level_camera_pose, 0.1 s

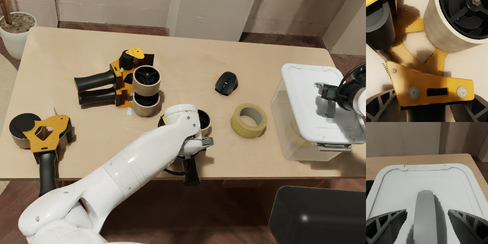R 548 644 625, -2 65 76, 100 -1 4, 57. L 155 830 478, 21 93 31, 96 -26 12, 46. Camera 853, 14 81 57, 99 -17 0
R637661406498565576600499504057 L539708370521593531596474512046

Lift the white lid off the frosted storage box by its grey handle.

R637663407498565576600499504056 L539708370521593531596474512001
